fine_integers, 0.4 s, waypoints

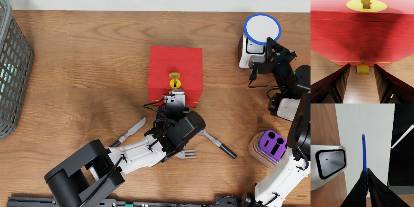R 513 -343 161, 97 23 1, -1 0 100, 5. L 323 -27 84, 82 -5 -57, -5 -100 1, 51. Camera 27 26 893, 35 1 -94, 0 -100 -1
51274,-34291,16067,10807,13727,13775,478,32292,-2667,8380,27519,-578,14478,5103

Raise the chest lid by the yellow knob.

51235,-34207,16109,10832,13702,13789,0,32457,-2902,8593,27591,-742,14457,4509
